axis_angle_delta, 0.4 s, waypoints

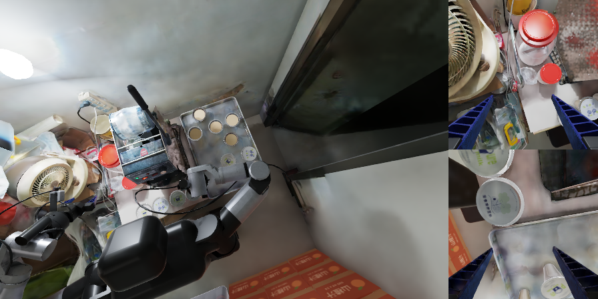R 215 -206 139, 2 9 -100, 99 -16 0, 103. L 337 320 308, 52 -14 -84, -28 -96 -1, 103. Camera 142 -306 1217, 19 -8 -98, -36 -93 0

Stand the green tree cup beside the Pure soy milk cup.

right position: 2.5 -5.2 1.0; rotation: -0.21 0.02 -0.98 0.7; gripper: 10.3
